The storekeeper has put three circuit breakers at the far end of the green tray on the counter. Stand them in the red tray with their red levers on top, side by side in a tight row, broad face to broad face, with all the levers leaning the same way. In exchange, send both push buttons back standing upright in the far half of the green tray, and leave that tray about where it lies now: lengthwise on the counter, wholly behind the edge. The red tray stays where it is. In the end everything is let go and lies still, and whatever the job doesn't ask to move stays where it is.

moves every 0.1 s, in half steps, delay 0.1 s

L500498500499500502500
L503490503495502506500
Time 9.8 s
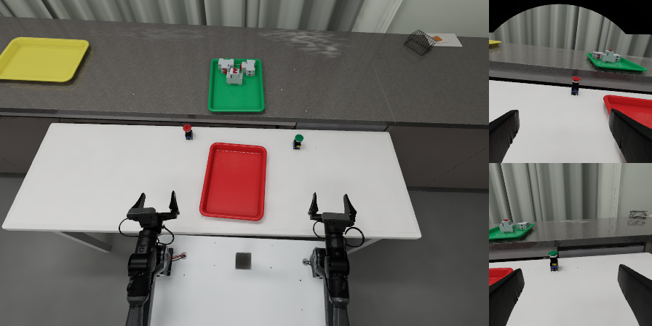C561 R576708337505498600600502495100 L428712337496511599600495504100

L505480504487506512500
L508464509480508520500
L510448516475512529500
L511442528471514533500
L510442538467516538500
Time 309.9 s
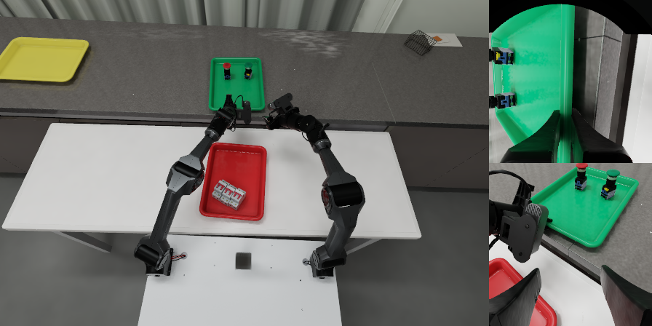C561 R527700418450556566580500561063 L488725446514562577502577437012

L485488505
L485488505
L486488504
L486486504
L486488504
L486488504
L486488504
L486488504
L486488504
L486488504
L484486510500500497490
L481488513500504497490
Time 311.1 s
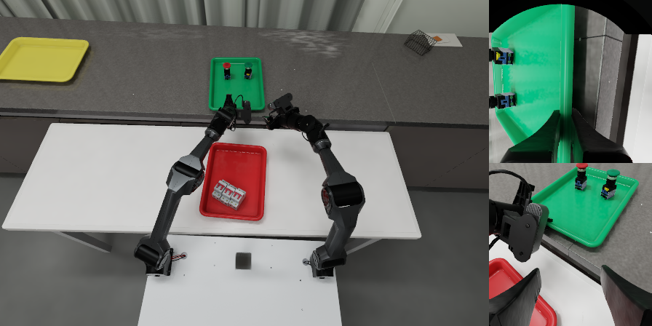C561 R527700418450556566580500561063 L488725447514562577502577437012

L484488513
L491490508
L497492503
L499492502
L500492500
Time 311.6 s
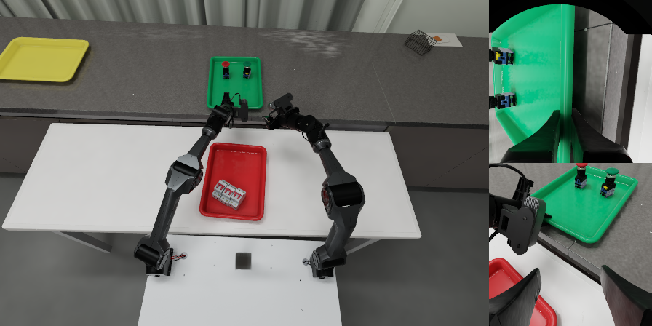C561 R527700418450556566580500561063 L486725448516563576501577436012

L500492500
L500492500
L500492500
L500492500
L500492500
L500492500
L500492500
L500492500
L500480500501500496527
L500470500500500497527
L500468494501500498520
L500474487
L501490474502504507500
L503488469503504505500
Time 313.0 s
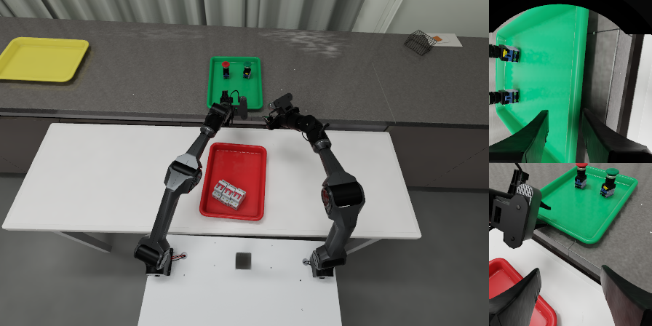C561 R527700418450556566580500561063 L485722446516564575506575434037

L503482466506504505500
L507478464508506507500
L508480454508506507500
L507482446508506507500
L501484432505506507500
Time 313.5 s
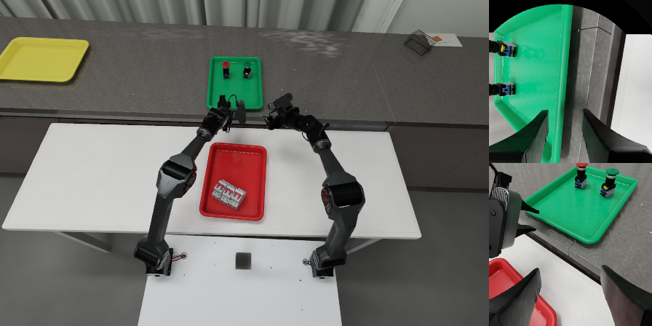C561 R527700418450556566580500561063 L483720437516564575507575434037

L499484425505508507500
L500488442505508507500
L502492449505508507500
L502496454503508508500
L504502456502508510500
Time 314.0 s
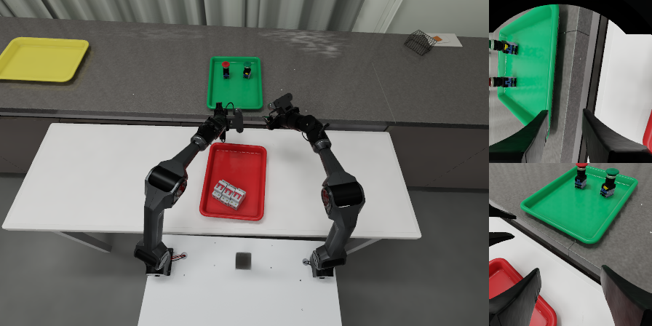C561 R527700418450556566580500561063 L481715424516563576508576435037

L506504463502508510500
L506506471502508510500
L507510477502508510500
L507512480501508508500
L507514480501506508500
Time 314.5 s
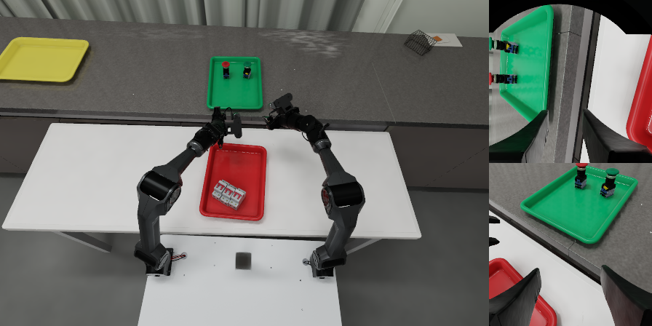C561 R527700418450556566580500561063 L480713418516562577508577436037

L507514482501506508500
L507514482501508511500
L506514484501508511500
L508516488501508511500
L510518495499508510500
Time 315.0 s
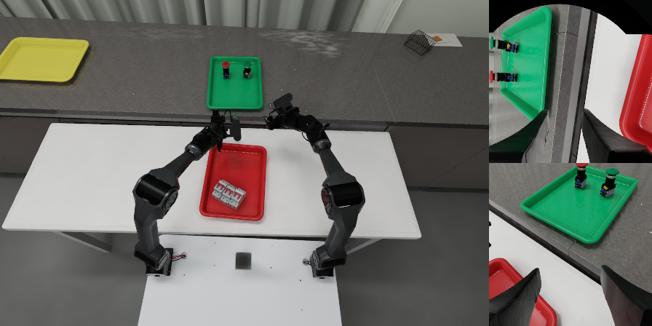C561 R527700418450556566580500561063 L479712415516562577508577437037

L510518498499508510500
L510520498499508510500
L510520498499508510500
L508520499498508511500
L510520501498508511500
L508520499498508511500
L508520499499508510500
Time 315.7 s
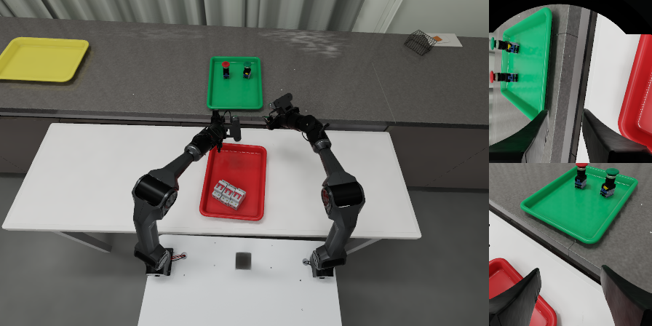C561 R527700418450556566580500561063 L479712414517562577509577437037

L508520499501506511500
L508520499499506510500
L508520499498506511500
L508520499498508511500
L508520499498508511500
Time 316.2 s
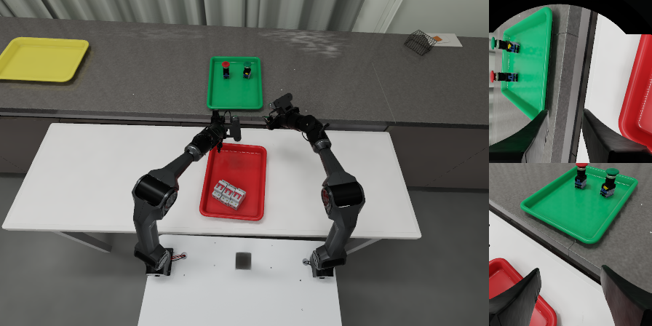C561 R527700418450556566580500561063 L479712415517561577509577437037

L508520499498508511500
L508520499498508511500
L507518501498508511500
L507518501499506510500
L507518501501506511500
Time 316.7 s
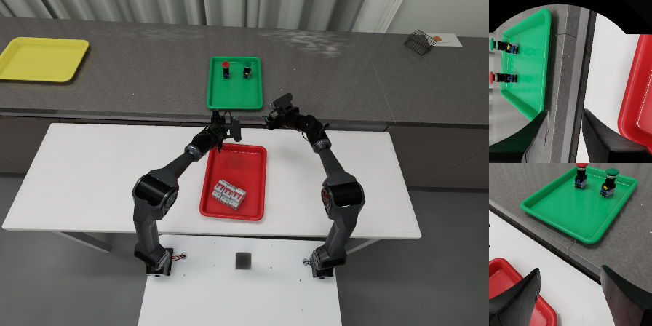C561 R527700418450556566580500561063 L480712414517562577508577436037

L507518501499506510500
L507518501500506513500
L508520499500508513500
L508520499498508511500
L508520499498508511500
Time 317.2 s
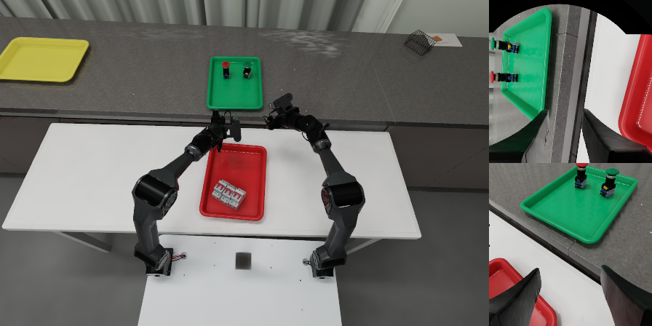C561 R527700418450556566580500561063 L479712414517561577508577437037

done
